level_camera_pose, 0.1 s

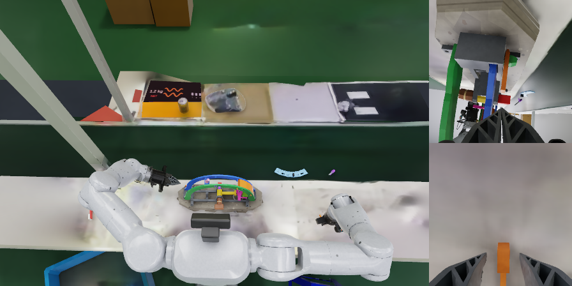R 522 1296 334, 0 100 -1, -98 0 -22, 27. L -206 1191 513, 87 49 -8, 2 13 99, 0. Camera 1317, -2 85 53, 100 2 0
R631824333500600499402500478027 L449798378587549492502513599000

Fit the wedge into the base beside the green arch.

R631825333500600499402500478022 L449798378587549491502513599000
